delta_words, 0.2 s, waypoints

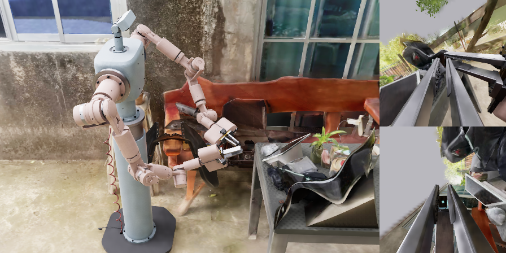R 235 1129 1451, 90 -42 -7, 43 89 16, 13. L 230 1126 1493, 53 -8 -85, -74 46 -50, 10. Camera 1283, 0 56 83, 100 0 0

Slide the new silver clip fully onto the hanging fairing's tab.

R right 0 close 3 L up 1 near 2 tipaway 0 close 2
